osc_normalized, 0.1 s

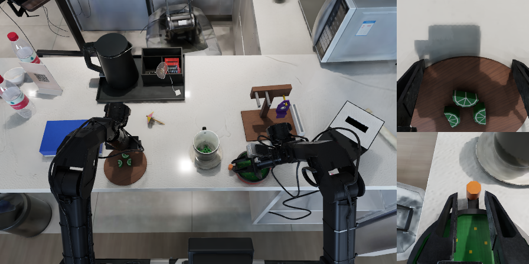R 351 -94 40, -8 88 -46, 100 8 -2, 27. L 434 288 13, 23 0 -97, 1 -100 0, 85. Camera 2 28 918, 48 1 -88, 1 -100 0

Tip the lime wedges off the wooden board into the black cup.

[-0.005, -0.024, 0.014, 0.000, -0.002, 0.011, 0.49, -0.024, -0.001, 0.001, -0.001, -0.007, -0.001, -0.69]
